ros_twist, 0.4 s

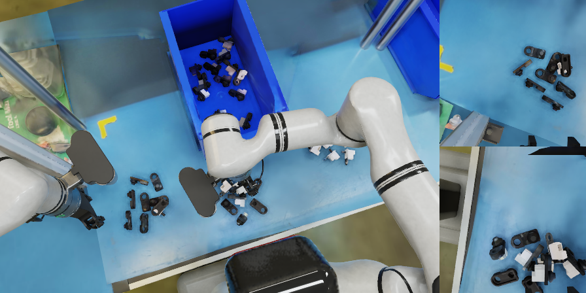R 266 -52 68, -5 -16 -99, 97 22 -8, 47. L 289 277 149, 0 0 -100, -95 -32 0, 44. Camera 134 53 908, 26 -8 -96, -30 -95 0

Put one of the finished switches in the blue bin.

right_twist: {linear: {x: -0.004, y: 0.027, z: -0.028}, angular: {x: -0.03, y: 0.15, z: -0.02}}
right_gripper: {position: 0.048}
left_twist: {linear: {x: 0.000, y: 0.000, z: 0.000}, angular: {x: 0.00, y: 0.00, z: 0.00}}
left_gripper: {position: 0.045}
